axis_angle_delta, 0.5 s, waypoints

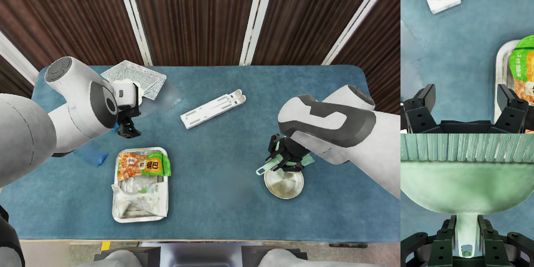R 324 -237 107, -21 37 -91, -86 -51 -1, 20. L 458 208 137, 8 -25 -96, -99 -10 -6, 66. Camera 108 -7 852, 40 1 -92, -1 -100 -1

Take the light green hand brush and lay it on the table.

right position: -7.5 -17.1 -2.7; rotation: 0.06 -0.98 -0.20 1.3; gripper: 0.8
left position: 6.5 14.0 -5.3; rotation: 0.40 0.00 -0.92 35.0; gripper: 6.6
